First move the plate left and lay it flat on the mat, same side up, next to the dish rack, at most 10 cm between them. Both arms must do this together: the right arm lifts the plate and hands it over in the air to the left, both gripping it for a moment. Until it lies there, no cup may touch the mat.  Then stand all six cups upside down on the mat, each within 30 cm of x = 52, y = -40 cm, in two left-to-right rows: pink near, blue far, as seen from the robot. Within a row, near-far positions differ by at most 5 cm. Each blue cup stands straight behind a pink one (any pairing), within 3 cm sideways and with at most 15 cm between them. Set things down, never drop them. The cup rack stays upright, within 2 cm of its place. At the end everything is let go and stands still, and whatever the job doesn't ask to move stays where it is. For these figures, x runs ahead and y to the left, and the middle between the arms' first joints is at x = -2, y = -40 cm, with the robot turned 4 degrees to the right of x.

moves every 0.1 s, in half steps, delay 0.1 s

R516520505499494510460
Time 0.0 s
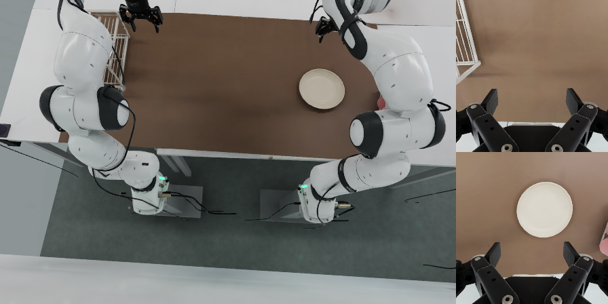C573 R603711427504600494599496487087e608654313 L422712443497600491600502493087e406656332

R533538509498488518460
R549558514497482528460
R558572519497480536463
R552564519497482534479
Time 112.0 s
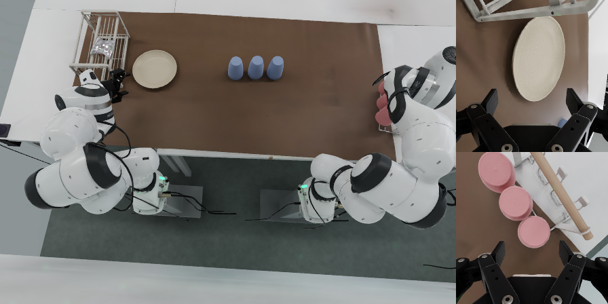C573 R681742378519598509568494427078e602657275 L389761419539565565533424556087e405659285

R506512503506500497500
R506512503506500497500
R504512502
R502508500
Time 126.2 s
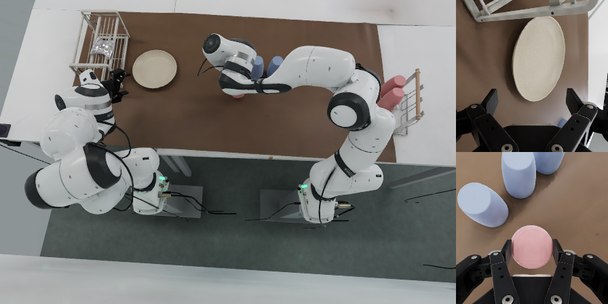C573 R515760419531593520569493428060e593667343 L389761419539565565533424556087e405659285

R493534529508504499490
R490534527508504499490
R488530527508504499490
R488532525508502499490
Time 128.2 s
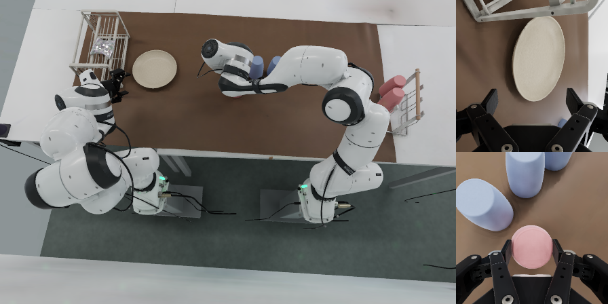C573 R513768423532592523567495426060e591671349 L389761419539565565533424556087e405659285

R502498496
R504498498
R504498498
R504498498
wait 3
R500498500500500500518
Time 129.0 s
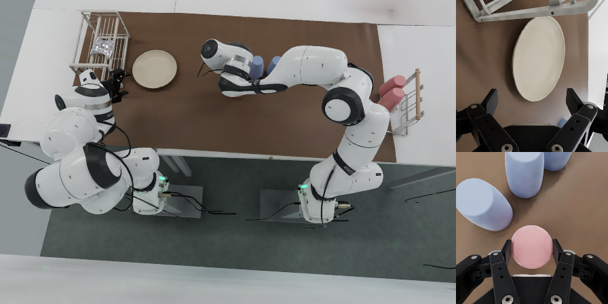C573 R514768423532592522567495426060e591671349 L389761419539565565533424556087e405659285

R500498500500500500518
R500500500500500500518
R502500500500500500512
hold
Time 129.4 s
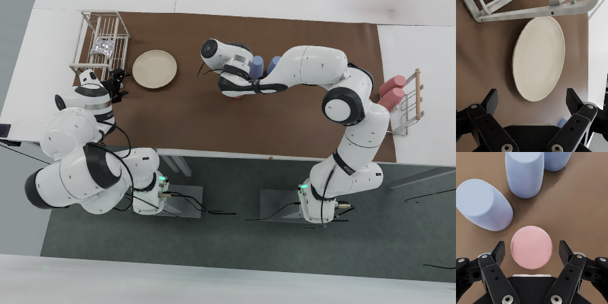C573 R514768423532592522567495426078e591671348 L389761419539565565533424556087e405659285

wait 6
R495472494
R489444489
R495404484
R504374480
R542370472
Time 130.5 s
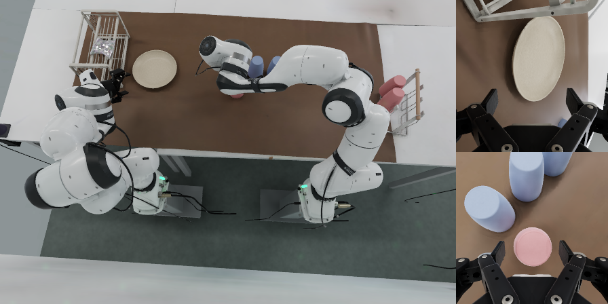C573 R513761423533591524567495426077e591670346 L389761419539565565533424556087e405659285

R575378469494500505500
R602414469494500505500
R616450471
R614478469496500502500
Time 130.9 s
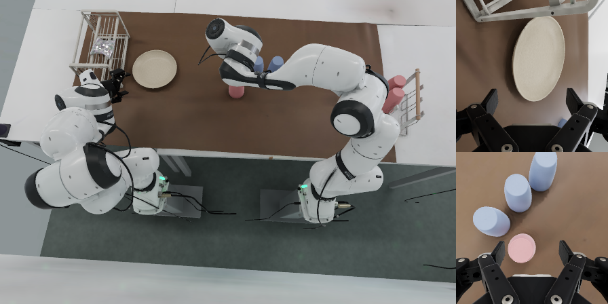C573 R521743421531593521567494426077e594662335 L389761419539565565533424556087e405659285

R582496472
R578500475
R580498475500500504500
R592494475499502506500
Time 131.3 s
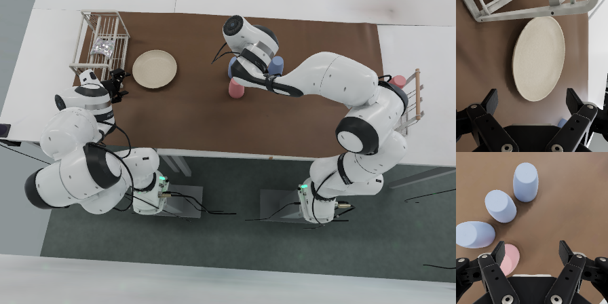C573 R534741419531593519567492426077e596656321 L389761419539565565533424556087e405659285

R577492483
R581488485
R581490481503502506500
R591490480501500506500
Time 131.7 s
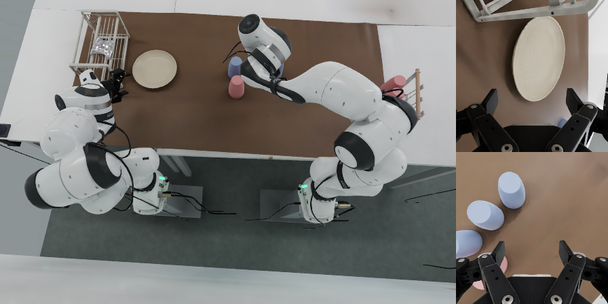C573 R546740417531594517567491426077e594654310 L389761419539565565533424556087e405659285

R573490485
R575490485503500506500
R575490481503502506500
R587490480501502508500
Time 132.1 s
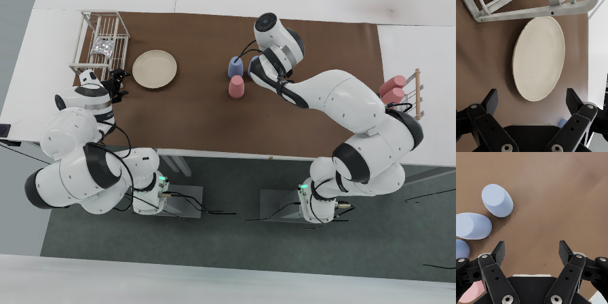C573 R558739415530594515567490426077e593654301 L389761419539565565533424556087e405659285

R567492484503500508500
R567492482503500508500
R568492480503500508500
R578490479501500508500
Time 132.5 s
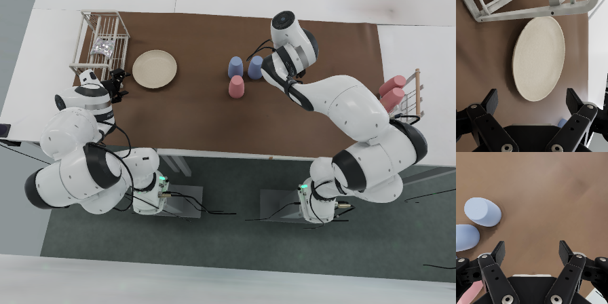C573 R571738414530595513566489426077e593654294 L389761419539565565533424556087e405659285

R559492483503500508500
R561492482503500508500
R564494480503500510500
R576494479501500510500
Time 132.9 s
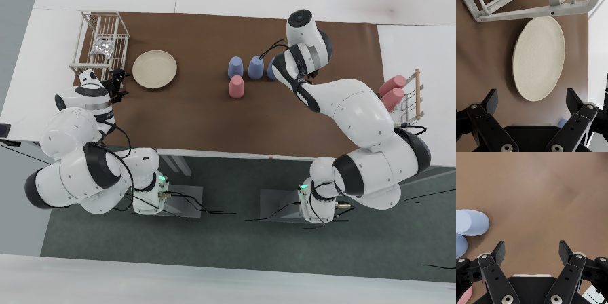C573 R582737412529595511566488425077e593655290 L389761419539565565533424556087e405659285

R557494483503500510500
R559494483503500510500
R563494482503498508500
R575494481503498508500
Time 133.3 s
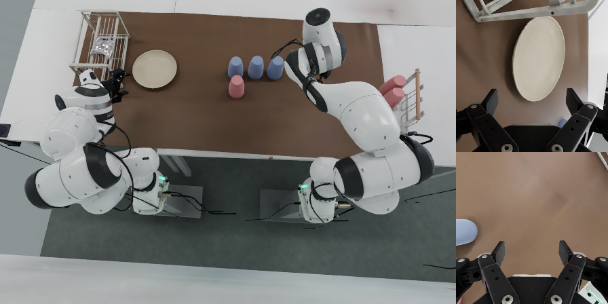C573 R594736410528596509565488425077e594655287 L389761419539565565533424556087e405659285

R557496485503500508500
R561496486503500508500
R569496486503500508500
R583494484503500508500
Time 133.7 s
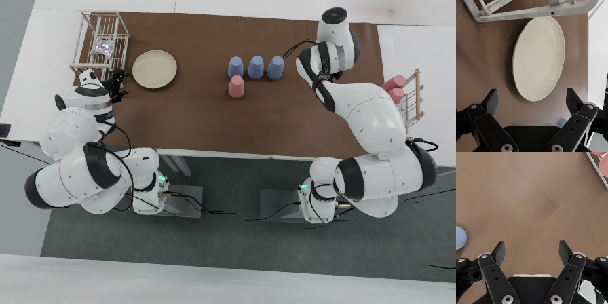C573 R604735408527596508566488426077e595655284 L389761419539565565533424556087e405659285

R567496488505500506500
R569494488505500506500
R573496487
R585494486502500504500
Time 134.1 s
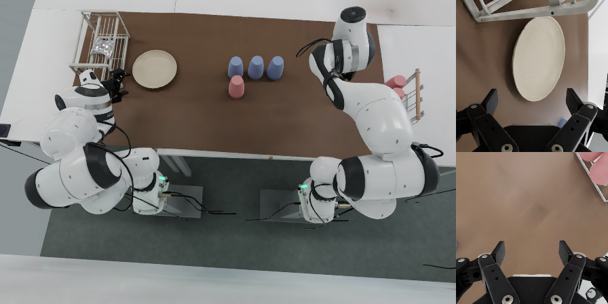C573 R615735407524597506566488426077e596655283 L389761419539565565533424556087e405659285

R569496488
R573496489
R579496489504500502500
R593496487
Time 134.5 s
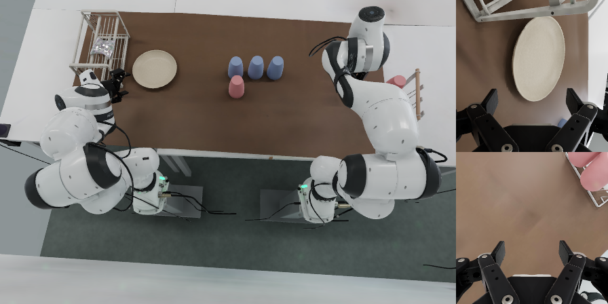C573 R626734405522598505565489425077e597655283 L389761419539565565533424556087e405659285

R577496489504500500500
R581498489
R583498490502498498500
R595500489
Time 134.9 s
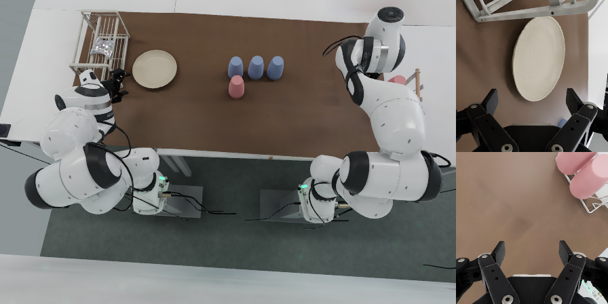C573 R637734403520598504565490425077e598655283 L389761419539565565533424556087e405659285

R578500493
R580502497500500498500
R584504498
R598504499498498498500
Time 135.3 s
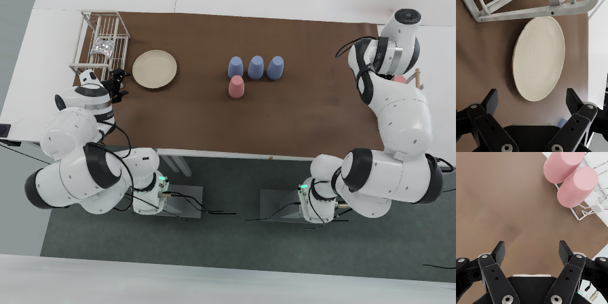C573 R648733400520598504565490425077e599655284 L389761419539565565533424556087e405659285

R581502505
R585500506498500500500
R591500506
R603498505
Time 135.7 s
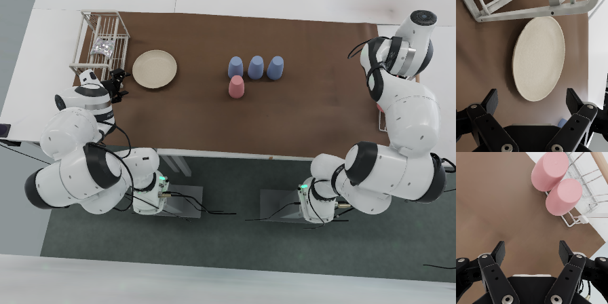C573 R659734398519598502565489425077e601654286 L389761419539565565533424556087e405659285

R585500506
R587502504498500500500
R591504504
R597506503
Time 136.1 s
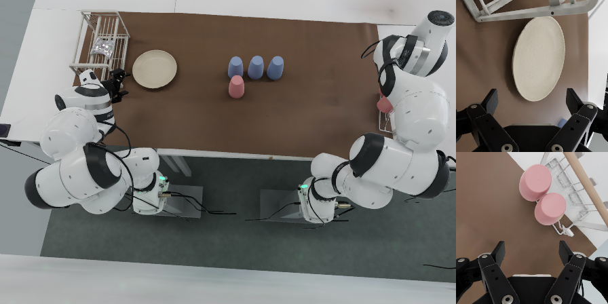C573 R671734397518598501565489425077e604653290 L389761419539565565533424556087e405659285

R585506504
R567520508498498498500
R549530510
R537534511
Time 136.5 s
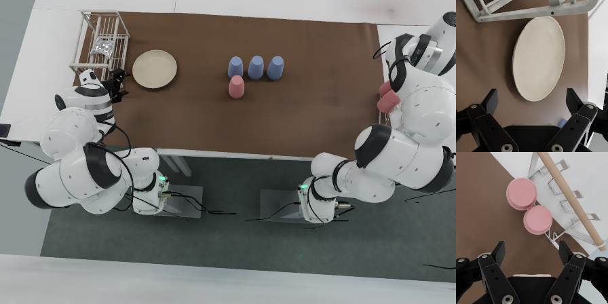C573 R680736396517599500565489425077e607653294 L389761419539565565533424556087e405659285

R533534509
R531530505
R528526503
R526524502
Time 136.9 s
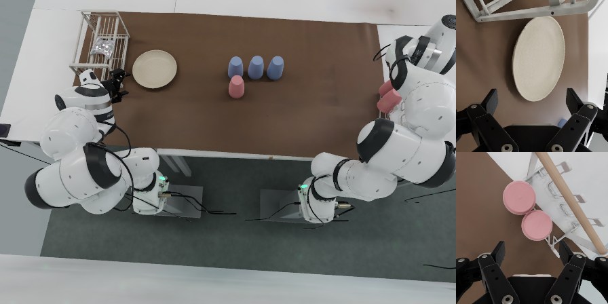C573 R683740396517599499565488425077e609652297 L389761419539565565533424556087e405659285

R524522500
R524522500
R524522500
R522518500
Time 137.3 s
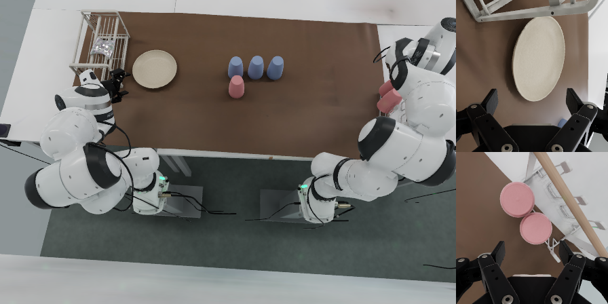C573 R685743396517599499565488425077e609652298 L389761419539565565533424556087e405659285

R518512500
R516508501
R516506501
R516506501
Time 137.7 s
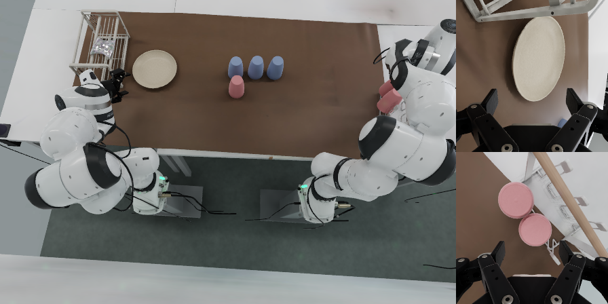C573 R685744396517599499565488425077e610652299 L389761419539565565533424556087e405659285

R516506501
R512506501
R508504501
R502502502
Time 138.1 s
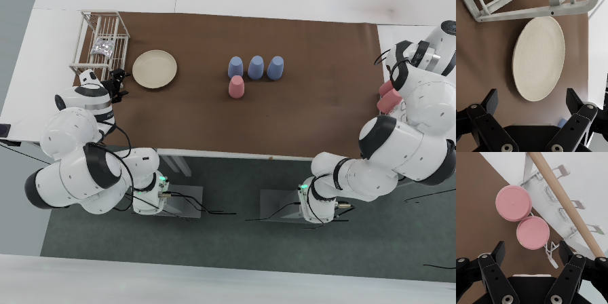C573 R687744396518598500565488425077e610652299 L389761419539565565533424556087e405659285

hold
hold
hold
hold
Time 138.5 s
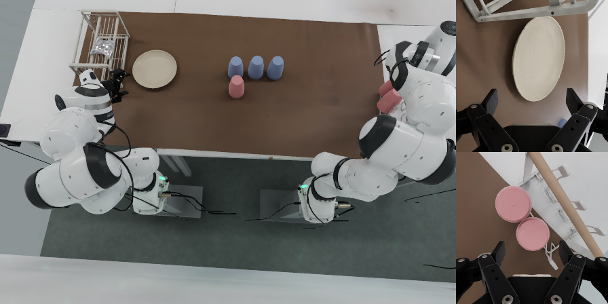C573 R687745396518598500566488425077e610652299 L389761419539565565533424556087e405659285

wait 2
R502518500
R506534501
R506536501
R506538501
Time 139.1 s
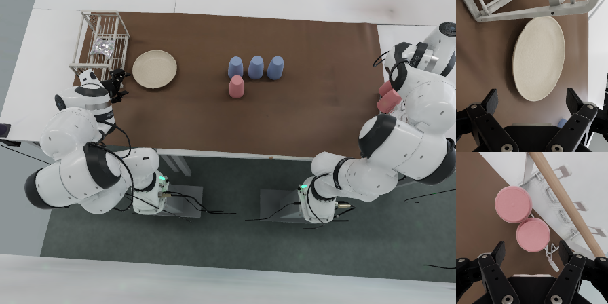C573 R687747397518598500566488426077e610652300 L389761419539565565533424556087e405659285

R506534499
R506530499
R504520500
R504518500
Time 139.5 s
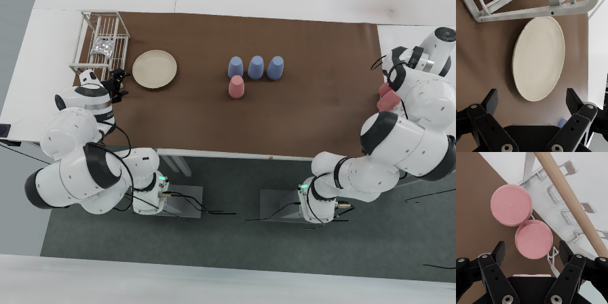C573 R688752397518598500566488426077e611653302 L389761419539565565533424556087e405659285

R504516500
R506518499
R506520497
R506522497
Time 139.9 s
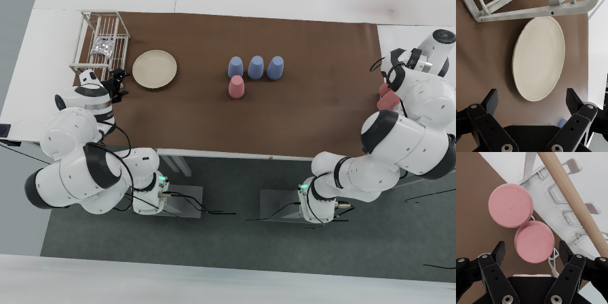C573 R688754397518598500566488426077e612653303 L389761419539565565533424556087e405659285

R506516497
R504510500
R504504500
hold
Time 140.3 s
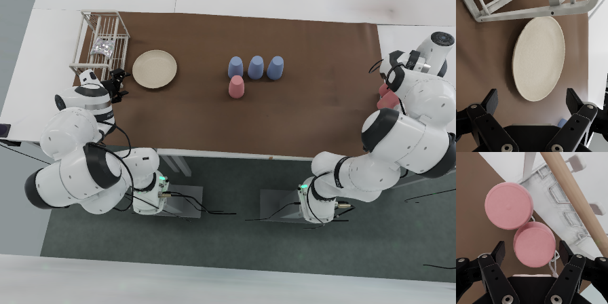C573 R689756397518598500566488426077e612653304 L389761419539565565533424556087e405659285

hold
hold
R502500500500502500460
R502500500500502500460
R498500502500502500460
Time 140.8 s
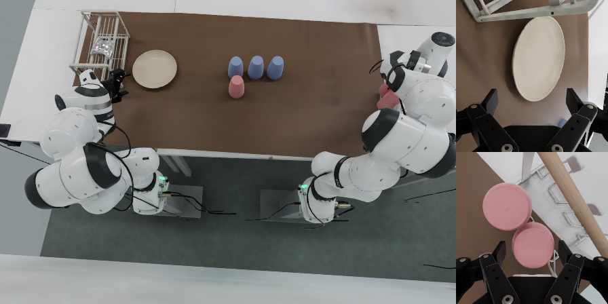C573 R689756396518598500566488426068e613653304 L389761419539565565533424556087e405659285

R498502502500502500460
R496502502498502500460
R496502502498502500460
R496500502
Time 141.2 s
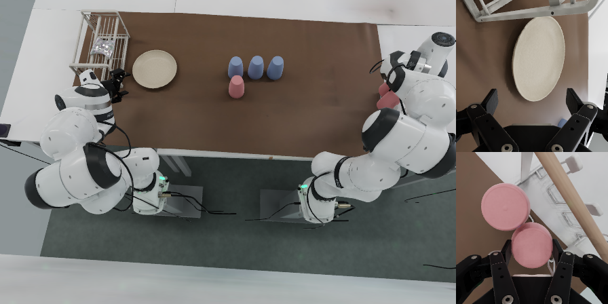C573 R690757396519598500565488425060e613653304 L389761419539565565533424556087e405659285

hold
hold
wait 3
R500480498500500500490
R500458496502500500490
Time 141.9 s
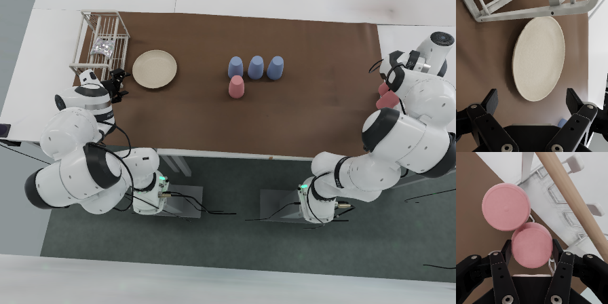C573 R689757397518598500565487425060e613653304 L389761419539565565533424556087e405659285

R500430496510500499490
R498406496518500496490
R491384493526498496490
R485368487532498495490
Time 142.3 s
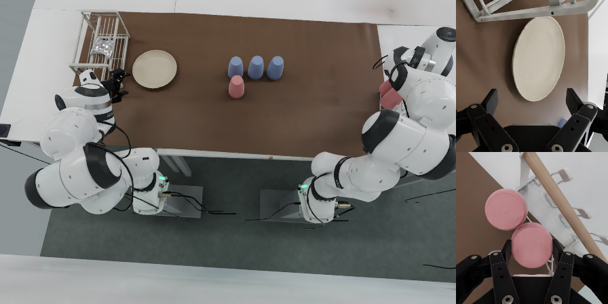C573 R691749398520598502564488424060e612653301 L389761419539565565533424556087e405659285

R479358486530496497490
R475354486528494499490
R473396488520494504490
R473438494514494505490
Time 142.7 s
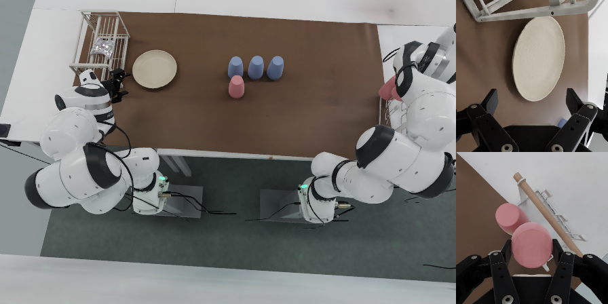C573 R692730396526596513563494422060e606653291 L389761419539565565533424556087e405659285

R476476498511494507490
R478494504507494507490
R480498504507494507490
R480498502507494507490
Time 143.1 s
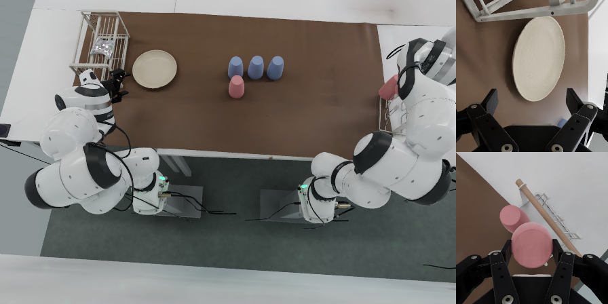C573 R691725396526595516563496422060e605653288 L389761419539565565533424556087e405659285

R484498499505494506490
R490496497504496504490
R493496495
R495496494
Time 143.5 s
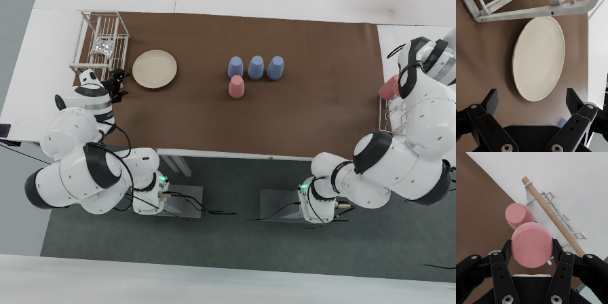C573 R690725397522596518565499424060e605653288 L389761419539565565533424556087e405659285

R495498494
R498498496
hold
hold
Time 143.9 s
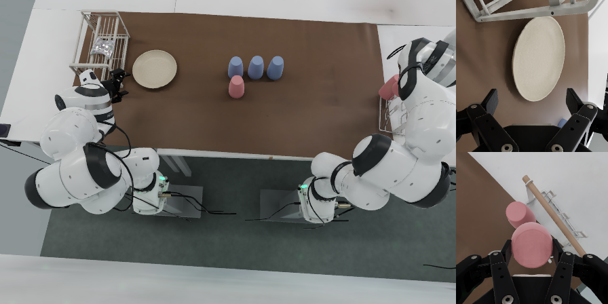C573 R689724396522596519565500424060e604654286 L389761419539565565533424556087e405659285

hold
R502502502
R504502502
R504502502
R504500502
R504500502
R504500502
R475500508
R445500513
R433498514
R415500514
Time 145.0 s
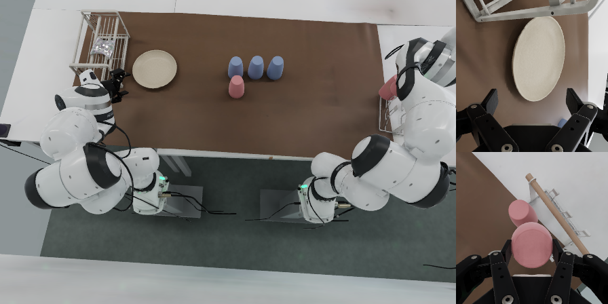C573 R686725397522596519566500425060e603654286 L389761419539565565533424556087e405659285

R405502511
R394504510
R416502504
R416504502
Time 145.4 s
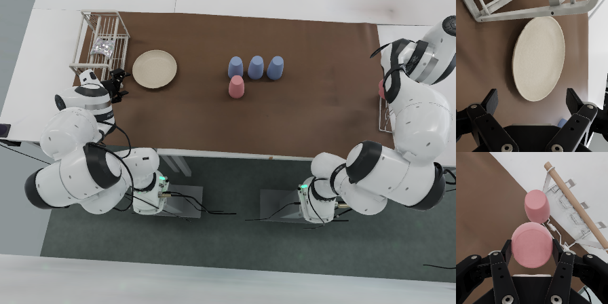C573 R674726400523595520566500425060e600655283 L389761419539565565533424556087e405659285

R412508502
R402510505
R418508502
R418510502498504500490
